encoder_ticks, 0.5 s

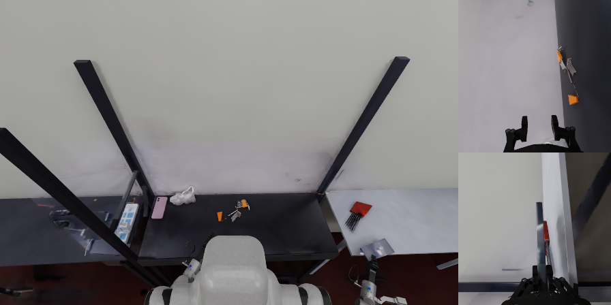R joints -29 30 33 -55 128 19 36, 233 -737 40, 84 -55 0, -1 0 -100, 13. L joints 43 24 12 -119 83 -6 18, 318 103 109, 87 -49 0, 0 0 -100, 37. Camera -83 18 1174, 69 0 -72, 0 -100 0
1719,2391,2425,1427,3502,2267,2458,13,2542,2322,2184,696,2992,1985,2256,37

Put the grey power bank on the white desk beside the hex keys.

1740,2403,2421,1456,3503,2276,2461,0,2542,2322,2184,696,2992,1985,2256,38
